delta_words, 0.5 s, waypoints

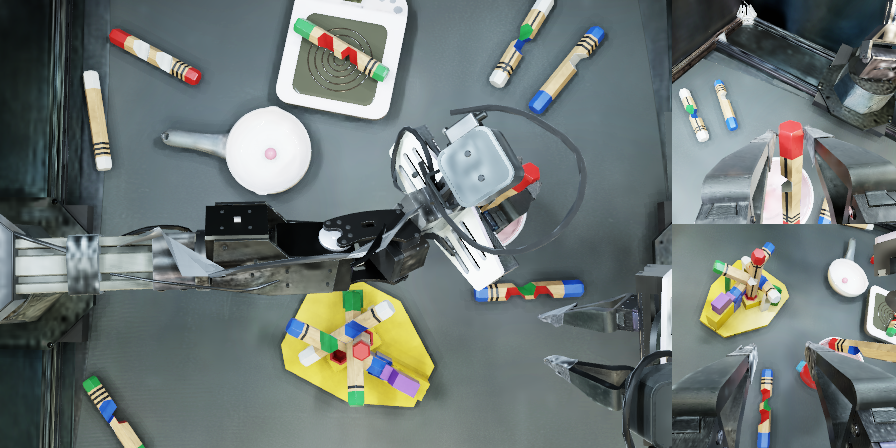R 171 608 -66, -79 61 6, -11 -23 97, 35. L 145 611 87, 81 46 37, 49 -17 -86, 19. Camera 863, -5 100 7, 100 6 0

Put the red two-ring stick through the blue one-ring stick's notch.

R left 51 up 18 near 8 tipaway 35 cw 11 tipright 5 open 1 L left 60 up 13 away 5 tipnear 32 ccw 1 tipright 17 close 19
